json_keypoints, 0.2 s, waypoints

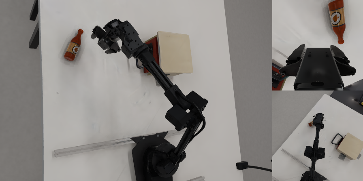R 391 203 80, 8 -4 -100, 66 75 2, 55. Camera 148 501 766, 11 -51 -85, -6 -86 51
{"arm": {"points": [381.3, 208.1, 199.6, 366.7, 174.6, 79.3, 416.0, 231.1, 80.9]}}

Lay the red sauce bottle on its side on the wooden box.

{"arm": {"points": [375.6, 230.9, 194.6, 358.3, 199.2, 74.1, 404.5, 259.1, 75.5]}}
